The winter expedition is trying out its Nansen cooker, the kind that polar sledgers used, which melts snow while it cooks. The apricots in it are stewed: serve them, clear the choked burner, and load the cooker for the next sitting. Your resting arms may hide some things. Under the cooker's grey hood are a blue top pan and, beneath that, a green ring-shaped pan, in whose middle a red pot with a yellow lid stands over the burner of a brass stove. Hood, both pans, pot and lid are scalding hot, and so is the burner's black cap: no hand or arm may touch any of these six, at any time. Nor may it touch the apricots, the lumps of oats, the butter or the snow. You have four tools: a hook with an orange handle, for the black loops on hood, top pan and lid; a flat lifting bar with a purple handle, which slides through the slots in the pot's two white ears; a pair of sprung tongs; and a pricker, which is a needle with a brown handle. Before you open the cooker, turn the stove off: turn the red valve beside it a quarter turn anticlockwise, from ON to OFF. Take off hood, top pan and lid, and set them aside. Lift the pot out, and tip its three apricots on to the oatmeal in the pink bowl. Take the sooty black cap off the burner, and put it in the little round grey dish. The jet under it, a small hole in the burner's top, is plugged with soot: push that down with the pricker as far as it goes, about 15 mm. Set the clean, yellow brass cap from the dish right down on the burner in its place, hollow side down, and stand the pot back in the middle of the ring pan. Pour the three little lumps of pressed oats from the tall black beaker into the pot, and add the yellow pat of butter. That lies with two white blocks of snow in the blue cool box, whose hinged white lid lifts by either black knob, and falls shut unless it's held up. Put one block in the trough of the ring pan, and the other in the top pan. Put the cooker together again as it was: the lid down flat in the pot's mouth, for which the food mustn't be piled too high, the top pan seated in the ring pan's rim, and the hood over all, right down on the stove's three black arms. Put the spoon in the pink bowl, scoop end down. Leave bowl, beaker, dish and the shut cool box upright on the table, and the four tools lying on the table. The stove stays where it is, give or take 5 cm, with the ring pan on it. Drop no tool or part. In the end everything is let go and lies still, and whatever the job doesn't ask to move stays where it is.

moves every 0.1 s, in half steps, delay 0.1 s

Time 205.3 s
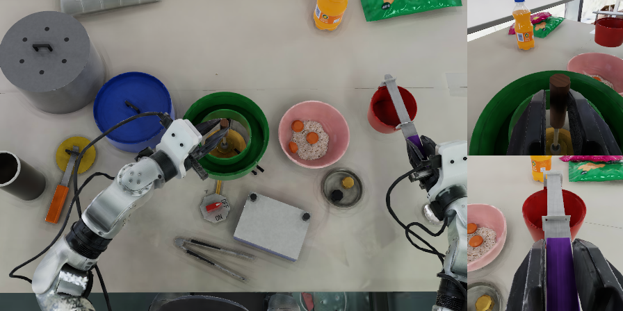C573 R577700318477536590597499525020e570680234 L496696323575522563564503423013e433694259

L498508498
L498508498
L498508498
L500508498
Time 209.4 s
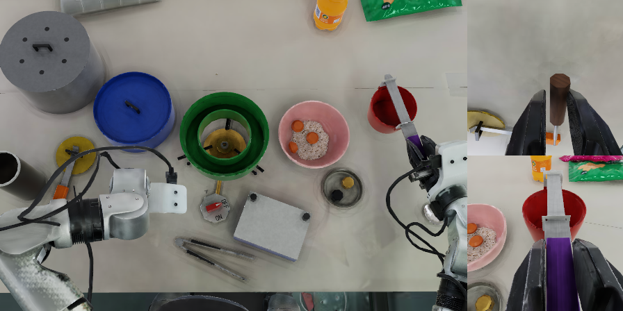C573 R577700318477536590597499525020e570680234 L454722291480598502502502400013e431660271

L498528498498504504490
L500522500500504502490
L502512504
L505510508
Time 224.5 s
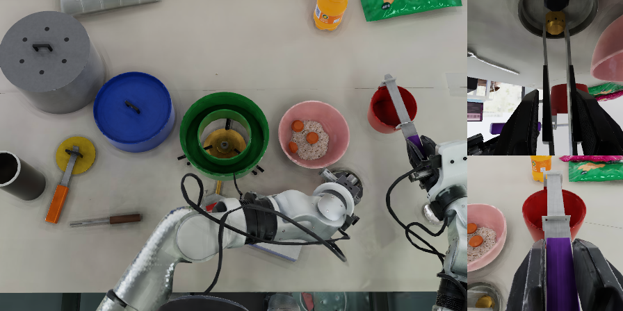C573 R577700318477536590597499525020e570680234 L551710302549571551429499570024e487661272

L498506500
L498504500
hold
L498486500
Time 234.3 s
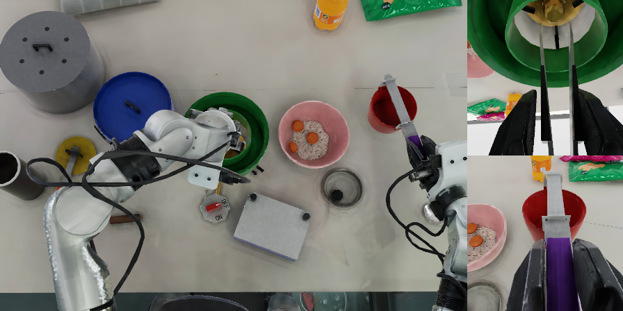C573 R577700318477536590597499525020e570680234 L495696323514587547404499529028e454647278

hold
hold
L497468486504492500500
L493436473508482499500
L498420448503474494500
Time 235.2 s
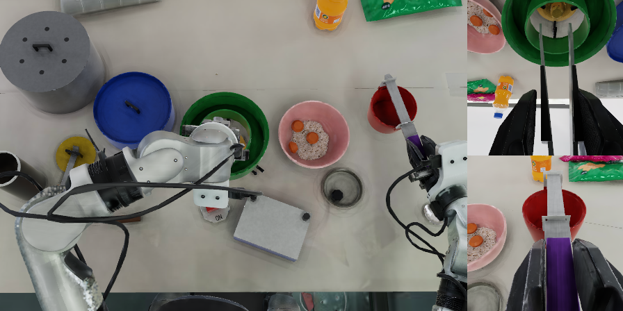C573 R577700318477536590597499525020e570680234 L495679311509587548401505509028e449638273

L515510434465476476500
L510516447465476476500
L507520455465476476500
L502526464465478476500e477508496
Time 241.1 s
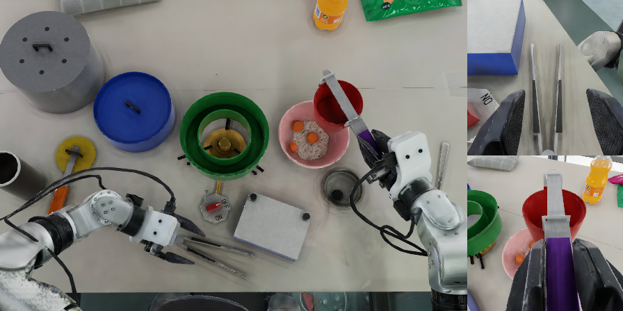C573 R550684315459536584590499545020e572676233 L484720273582548468464499407046e424670263

R422486488498482502490 L502494504
R420498488498482502490 L502496504
R423504490496484502490 L502498502
R421506490498484500490
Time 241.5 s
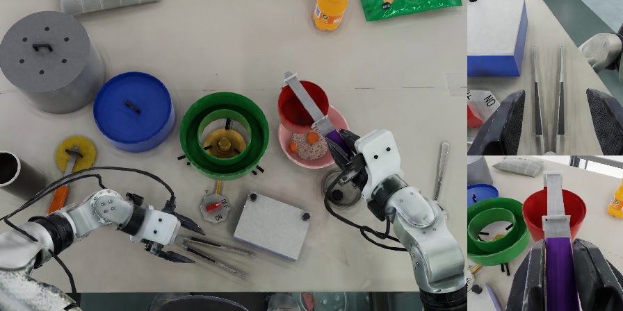C573 R536681313450535579584499554020e571676236 L485720273582547469465500406046e424670263

R419508491498482502490
R420512488496482502490
R427512492496484500490
R433512493496486500490
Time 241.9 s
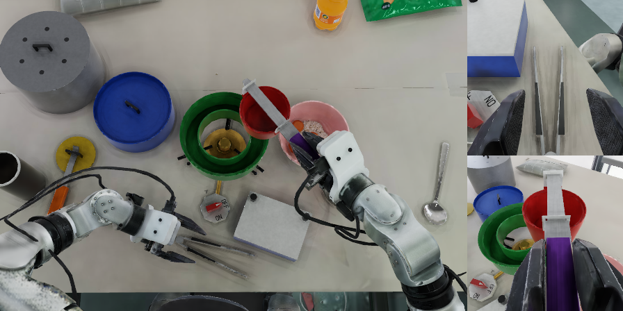C573 R524681312442534574579499562020e569678241 L485720273582547469465500406046e424670263

R441512494496488500490
R453512493498490500490
R461510494498492500490
R474514497498494500490
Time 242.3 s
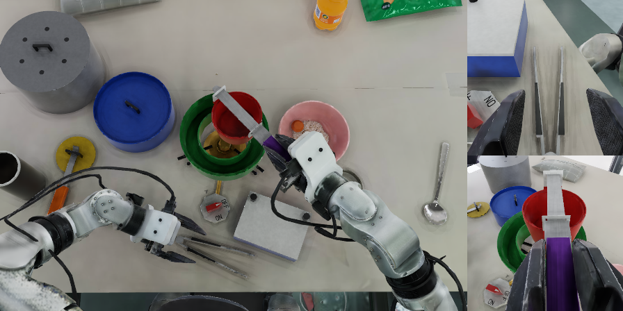C573 R513682311437535569573499568020e566679246 L485720273582547469465500406046e424670263

R484518500
R490520501
R490518503
R488516501502498502490
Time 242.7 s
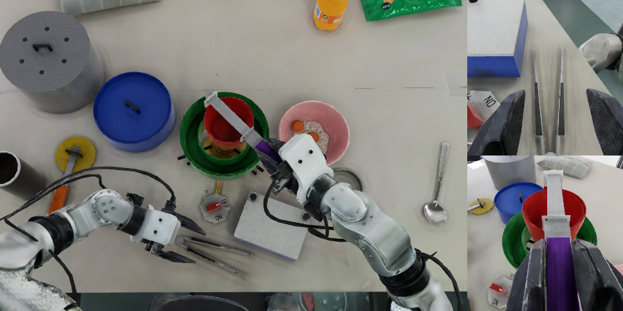C573 R510685310436536568572500569020e565681247 L485720273582547469465500406046e424670263

R490516501
R492514501
R492506501
R494502501
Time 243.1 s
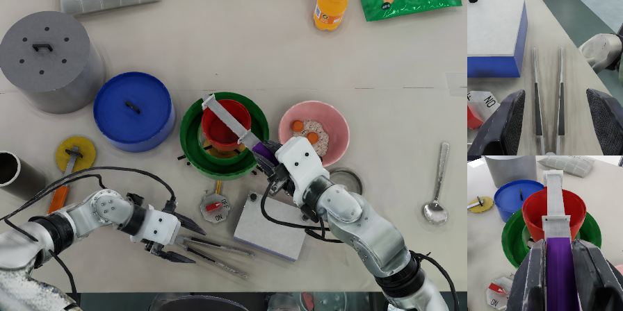C573 R510687310435536567572500569020e564682246 L485720273582547469465500406046e424670263

R494500501
R496500500
R496500500
hold
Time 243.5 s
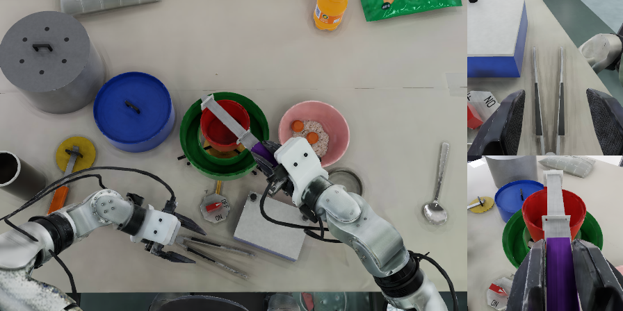C573 R509687310435535567572500569020e564683246 L485720273582547469465500406046e424670263

hold
hold
R498520500
R498536498500498498490
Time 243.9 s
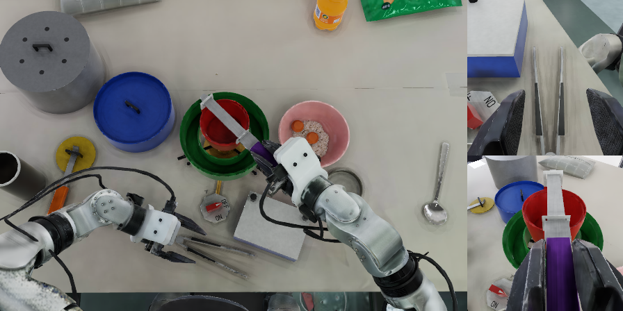C573 R509688310435535567572500570020e564683246 L485720273582547469465500406046e424670263

R498530500
R500526502
R500526502
R500530500
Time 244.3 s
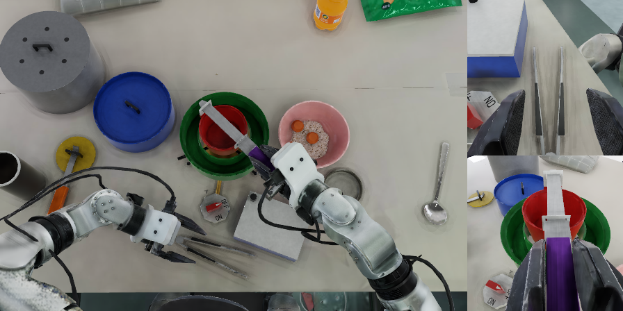C573 R508693310434535567571499570020e564685244 L485720273582547469465500406046e424670263

R500520502
R500516502
R502516502
R500516500
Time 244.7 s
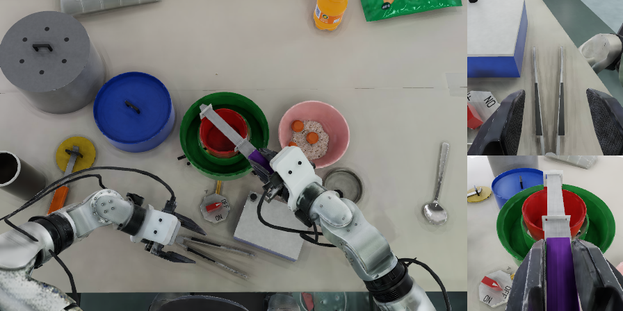C573 R508697310435535567571499570020e563687243 L485720273582547469465500406046e424670263

R500516500
R500516500
R500514502
R500508502
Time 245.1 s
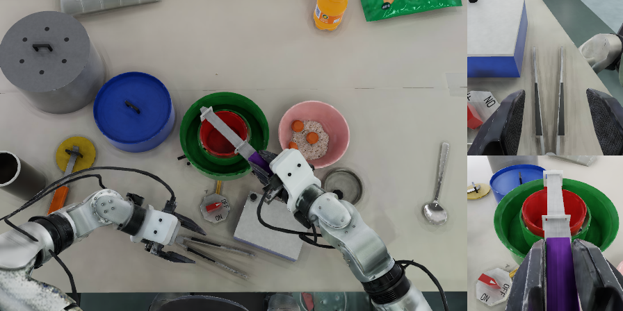C573 R508699310434535567571499570020e563688242 L485720273582547469465500406046e424670263

R502506500
R502504498
R502504498
R502504498
R502504498
R502504500
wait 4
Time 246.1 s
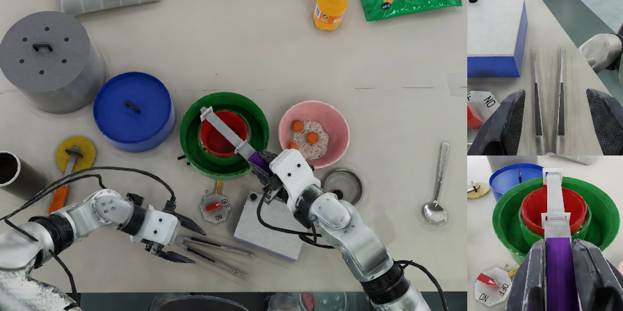C573 R508700310435535567571499570020e563688242 L485720273582547469465500406046e424670263

R507500493
R512498485
R522498476498500498490
R523498471
R527498469
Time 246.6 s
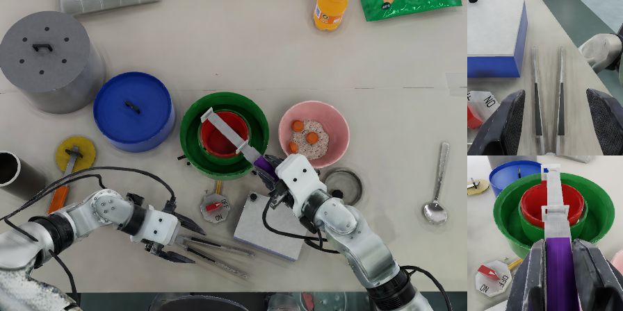C573 R511700308435536567571498570020e565687239 L485720273582547469465500406046e424670263

R529498467
R531498467
R531498467
R531498467
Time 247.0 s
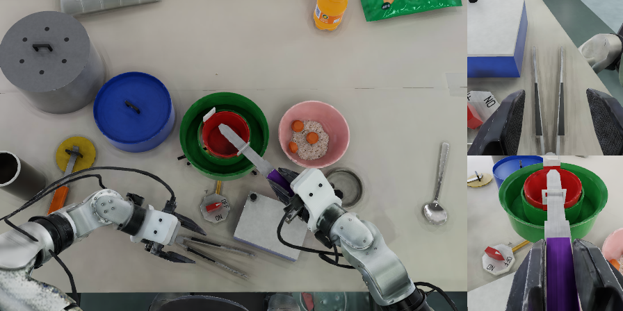C573 R517700302435537567571499570020e568685231 L485720273582547469465500406046e424670263

R531498467
R531498467
R531498467
R532496464
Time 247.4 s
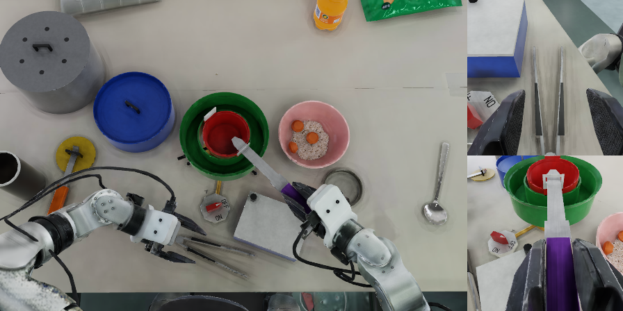C573 R523700296435536567571499570020e570682223 L485720273582547469465500406046e424670263

R534496464
R551494470502508500490
R568494477504516500490
R557486490508516501490
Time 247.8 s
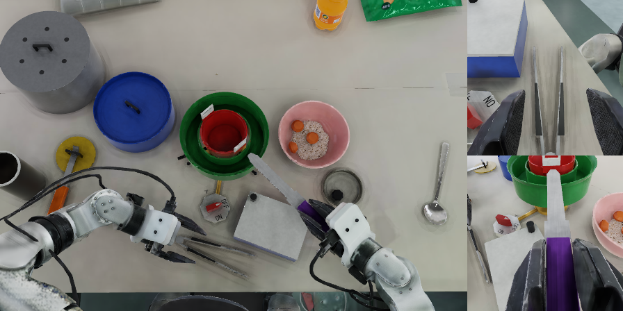C573 R530701289437538568573501568020e570679214 L485720273582547469465500406046e424670263

R560494512510524501490
R565508529508534503490
R553514524504530502490
R557520524502530502490
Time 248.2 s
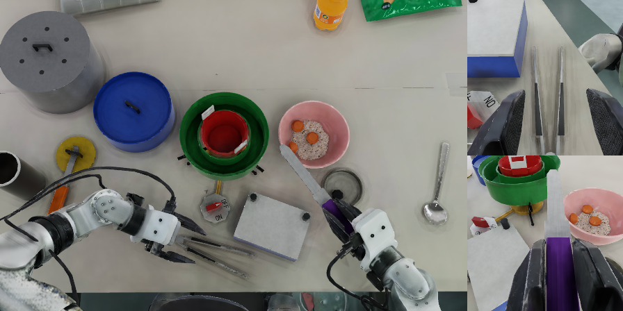C573 R540701291447533578583500556020e569680209 L485720273582547469465500406046e424670263

R563526523500534502490
R556524520500530502490
R556530516500532500490
R564534517500534500490
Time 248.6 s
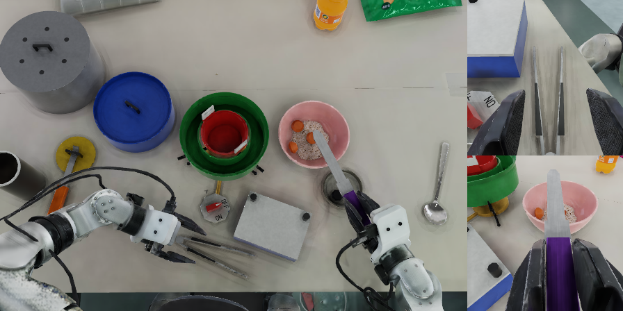C573 R550705295462532587591500540020e567683209 L485720273582547469465500406046e424670263

R556530514500530500490
R559534510498532500490
R563540509498536500490
R555534506498530500490
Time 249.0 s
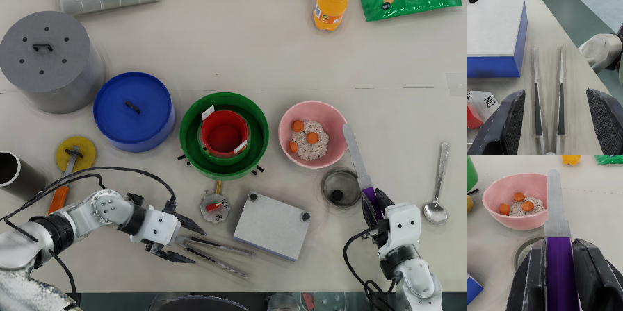C573 R560710298479532592598501522020e565687210 L485720273582547469465500406046e424670263

R555538502496530498490
R556542500496532498490
R550538499496530498490
R536540496496522498490
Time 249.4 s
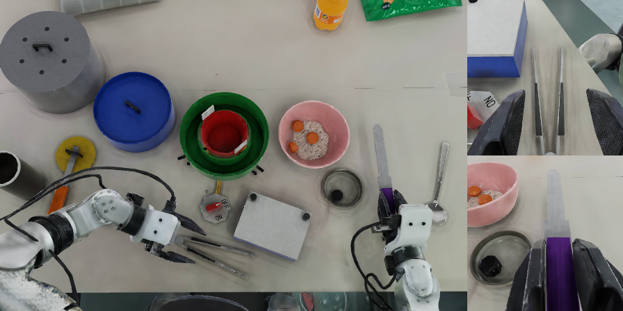C573 R570716299497534594600501503020e562691211 L485720273582547469465500406046e424670263

R526540495498516498490
R522538496498514498490
R518532496498510498490
R514526497498508498490
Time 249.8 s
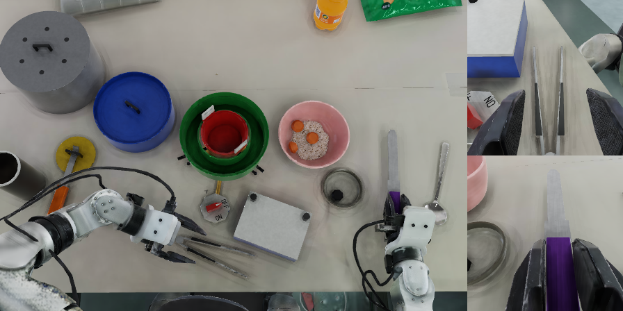C573 R574723299507535593600501492020e560694212 L485720273582547469465500406046e424670263

R508520497498506498490
R504516496
R500516496
R500518496
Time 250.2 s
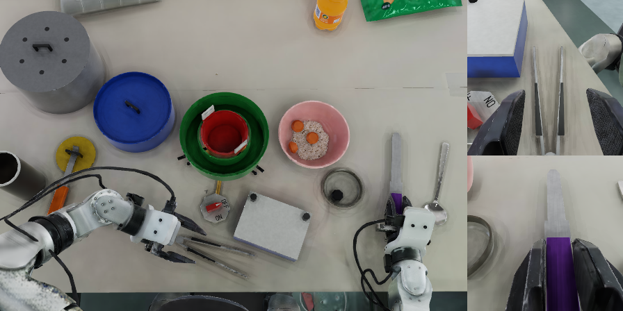C573 R576726299510536593599500489020e559695213 L485720273582547469465500406046e424670263

R498520498
R498518498
R498512498
R498506496
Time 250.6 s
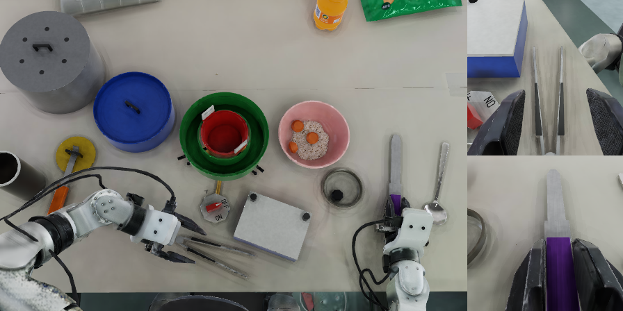C573 R576729299511536593599500488020e558696214 L485720273582547469465500406046e424670263

R496502496500498500514
R494502497500498500509
R496502496500498500506
R496504496
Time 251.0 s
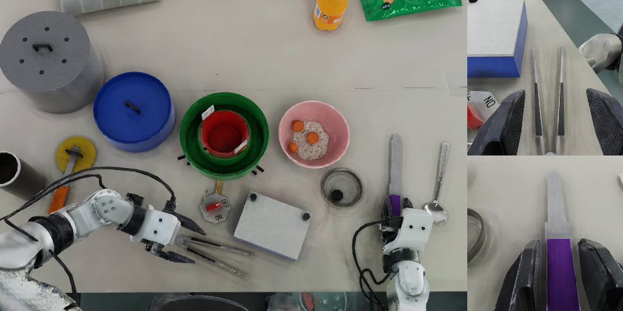C573 R576729299511536593599500489029e558696214 L485720273582547469465500406046e424670263

R496504496
R498504498
hold
hold
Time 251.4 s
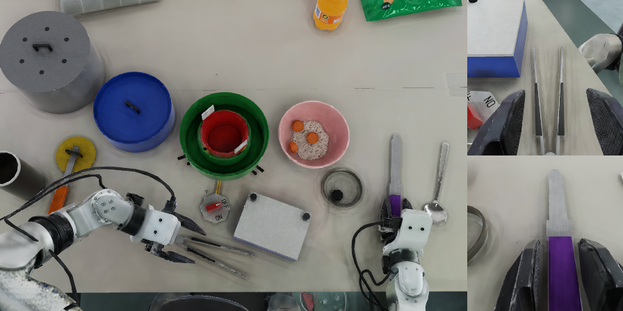C573 R576729298510536593599500489029e558696213 L485720273582547469465500406046e424670263

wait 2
R499480492 L497498510503490494535
R499460486 L492498521505480489535
R498440484 L489496533510468483521
R499434486 L486494542512462481500
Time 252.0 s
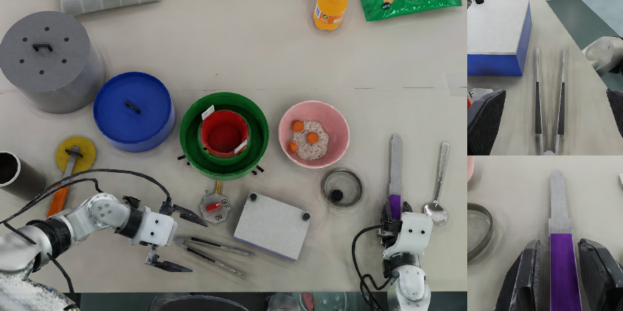C573 R575726296510537592600499490029e559694211 L484720274586544474471502404078e423671262

R497454492 L485490544512460479500
R500474500 L483488544514458478500
R502490502 L478488543514458478500
R504494502 L476490541512458479500
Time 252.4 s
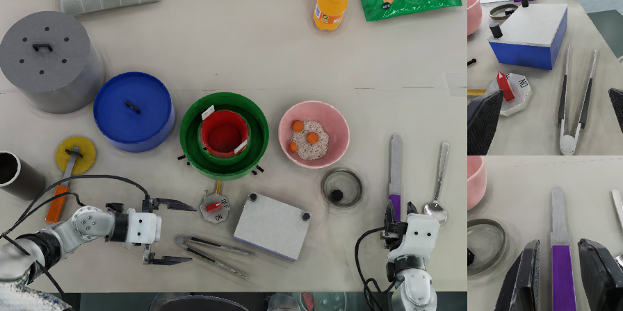C573 R575720295509536593600499490029e561692208 L481720280594534499495510401080e421674258

R504494502 L474490537512458479500
R504494502 L472488537512456479500
R504496502 L467488532510458481500
L465490528508458481500
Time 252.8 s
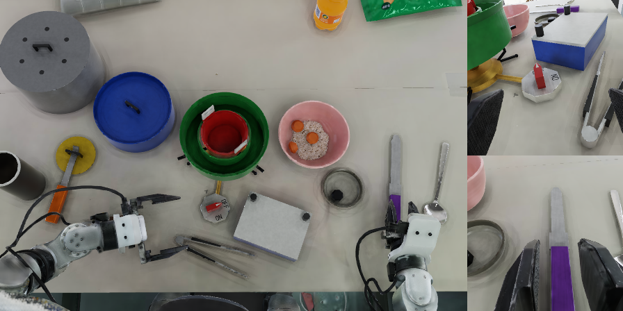C573 R575719295510536593599499490029e561691208 L477719286594522525522515404080e419677255

L462494524506458483500
L460494522506458483500
L456494519504458485500
L453494513502458486500
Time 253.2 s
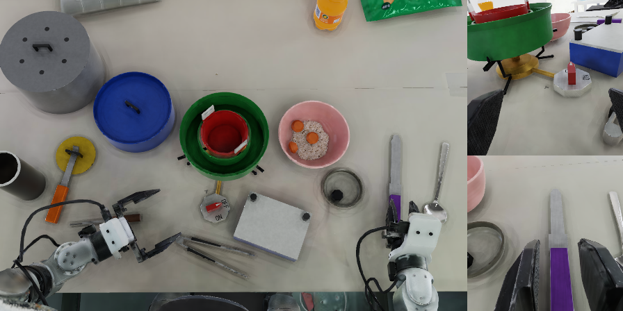C573 R575719295510536593599499490029e561691208 L471718290588512547546513412080e419680251

L451496509501458488500
L450496507501458488500
L448498506499458488500
L446498504497458490500e492508463
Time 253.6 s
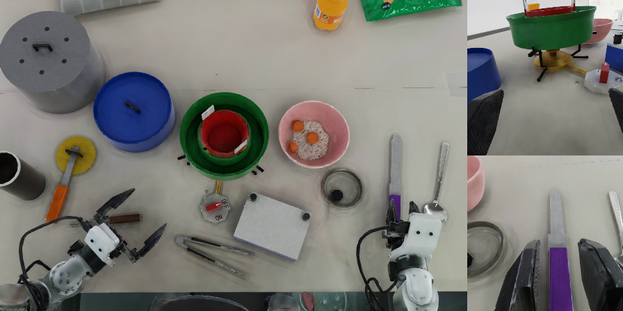C573 R575719295510536593599499490029e561691208 L462717292570504572571508430080e418682246

L444500500495458490500e490502461
L444496502495458492500
L444494504495458494500
L441498496491460495500
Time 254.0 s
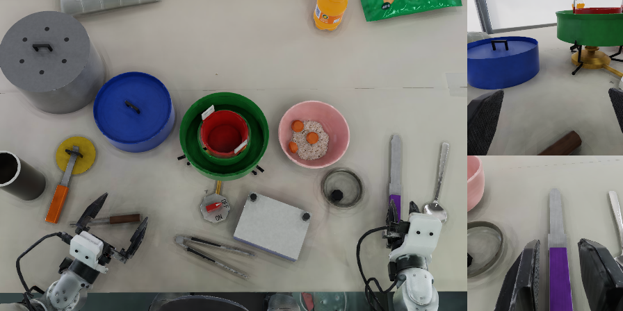C573 R575719295510536593599499490029e561691208 L451717293547503588588502452080e416683240

L437502495489458495500
L435502495487458495500
L435500493488458497500
L431502493486458498500e492480479
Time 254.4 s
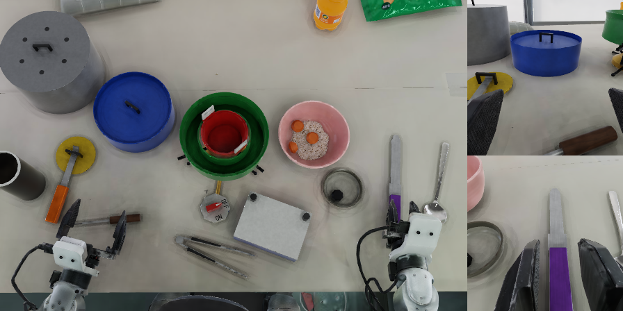C573 R575719295510536593599499490029e561691208 L440716293523506597597497477080e415681237

L427504496486456500500e492478481
L424500502486454501500
L422498506486456501500
L420502505484456502500
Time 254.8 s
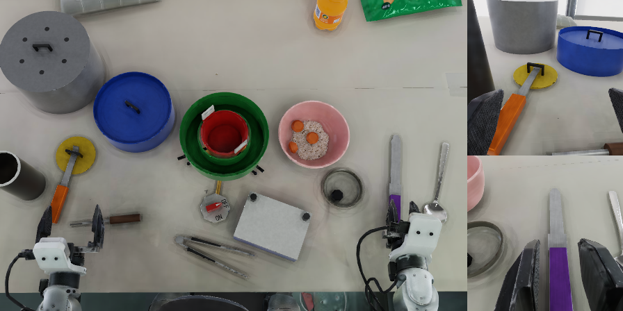C573 R575719295510536593599499490029e561691208 L428716293497513599600496504080e414677235

L420504507484460502500
L431502509486466503500
L443502508488472503500
L460504504490480503500
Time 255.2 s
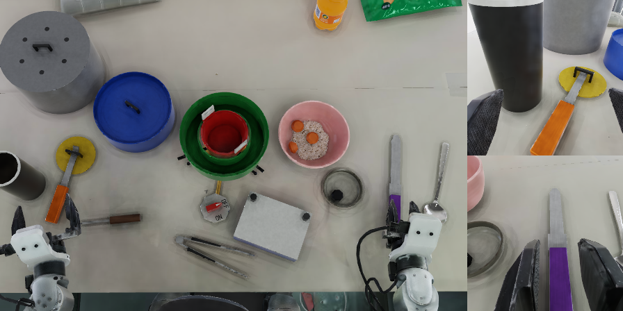C573 R575719295510536593599499490029e561691208 L415715295474519595596497527080e413673237

L466504504492484503500
L470502505492488503500
L472502505492490503500
L476502505494492503500
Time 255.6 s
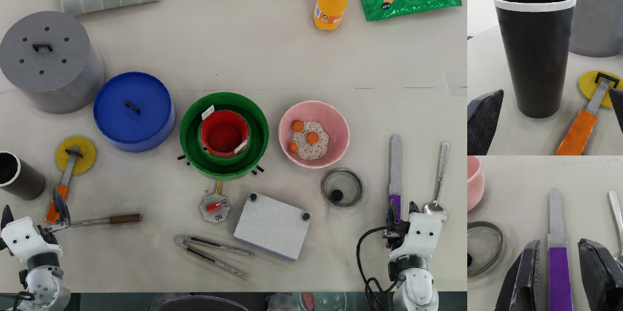C573 R575719295510536593599499490029e561691208 L409715297465521591593498536080e413671238

L480502502494492503500
L480500502494492503500
L480502502494492503500
L482502502496494502500
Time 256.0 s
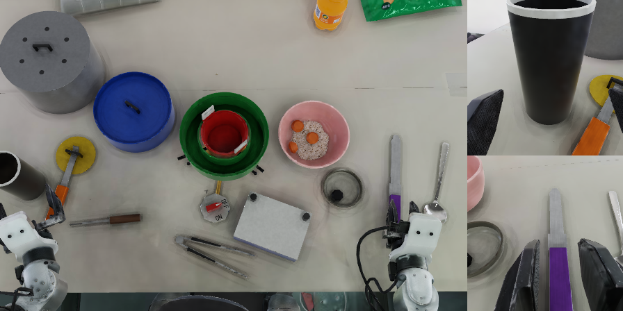C573 R575719295510536593599499490029e561691208 L406714298461523589591499540080e413670238

L488502501
L492502499
L494502497
L494502497
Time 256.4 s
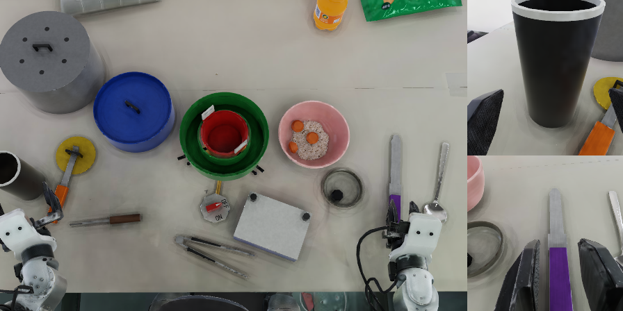C573 R575719295510536593599499490029e561691208 L405714299459524588591499542080e413670239

L494502497
L494502497
L496502496
L498502496
L498502496
hold
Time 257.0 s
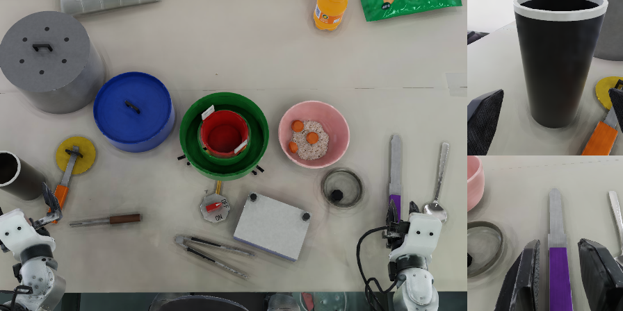C573 R575719295510536593599499490029e561691208 L405714298459524588591500542080e413670239

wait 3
L492508517
L483514532
L480516536
L481512532
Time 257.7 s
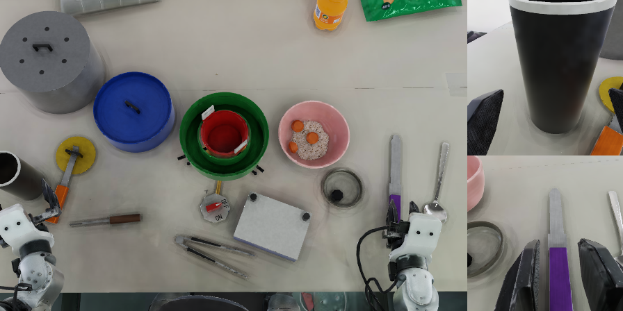C573 R575719295510536593599499490029e561691208 L403716301459524588591501542080e413671239

L487508528
L488506523
L494504517
L494502515
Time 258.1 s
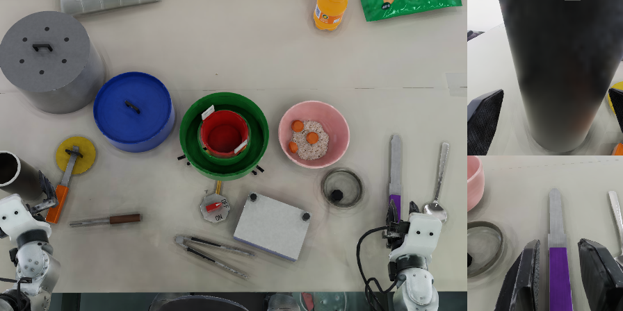C573 R575719295510536593599499490029e561691208 L401719305459525588591501542080e414674240

L496500517
L494500519
L494502521
L494502519
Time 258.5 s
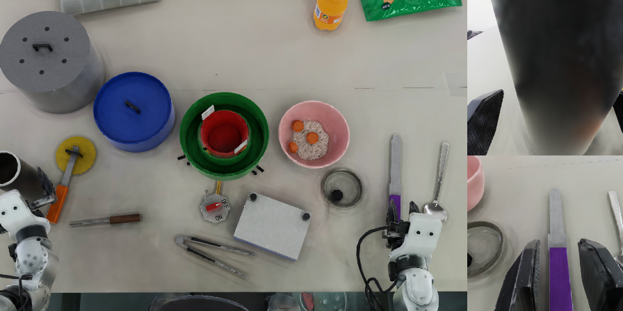C573 R575719295510536593599499490029e561691208 L400720307459525588591501542080e414675241

L497498512
L499496508
L501494506502498500460
L501494506504498500460
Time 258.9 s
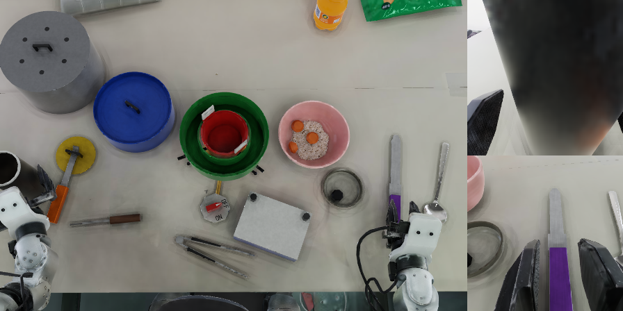C573 R575719295510536593599499490029e561691208 L400720308459525588591502542073e414676241

L503494506504500500460
L501494506504500500460
L503494506502500500460
L500494504502500500460
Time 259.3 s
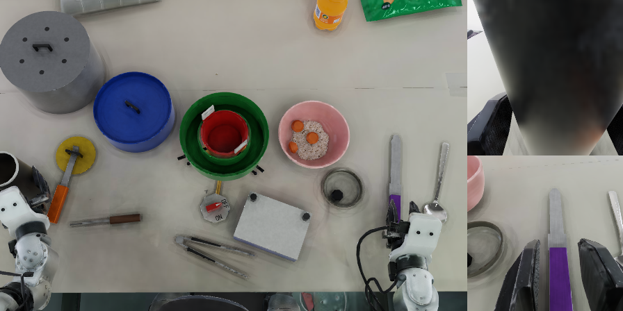C573 R575719295510536593599499490029e561691208 L399720309459525588591501542062e414676241

L502496504
L500496502
L500496502
L500496502
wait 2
L506464503500504502490
L513430507498506502490
L536426518493520507490
